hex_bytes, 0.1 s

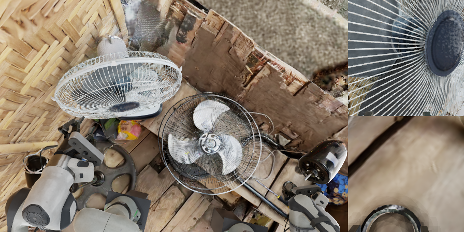R 606 1452 -171, -7 92 39, 99 2 12, 56. L -295 932 100, 11 70 71, 57 54 -62, 46. Camera 1469, 0 99 14, 100 0 0

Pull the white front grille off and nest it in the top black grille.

8068028028088067F4D0F80080080080080080077F
